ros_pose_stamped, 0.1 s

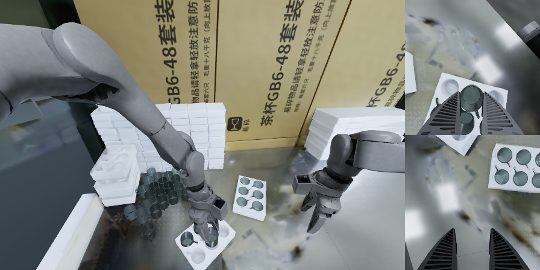R 389 -359 182, 1 0 -100, 98 -21 1, 74. L 364 -5 121, -15 -22 -96, -82 57 0, 49. Base. Camera 51 24 778, 84 1 -55, 1 -100 0
right_pose: {position: {x: 0.3891, y: -0.3594, z: 0.1824}, orientation: {x: 0.778, y: 0.629, z: 0.002, w: 0.003}}
right_gripper: {position: 0.0744}
left_pose: {position: {x: 0.3642, y: -0.0053, z: 0.1210}, orientation: {x: 0.457, y: -0.879, z: 0.065, w: 0.121}}
left_gripper: {position: 0.0488}
base: {forward: 0.0000, left: 0.0000, turn_left: 0.000}

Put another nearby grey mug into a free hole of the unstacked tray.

right_pose: {position: {x: 0.3891, y: -0.3594, z: 0.1823}, orientation: {x: 0.778, y: 0.628, z: 0.001, w: 0.002}}
right_gripper: {position: 0.0743}
left_pose: {position: {x: 0.3641, y: -0.0049, z: 0.1161}, orientation: {x: 0.457, y: -0.879, z: 0.065, w: 0.121}}
left_gripper: {position: 0.0444}
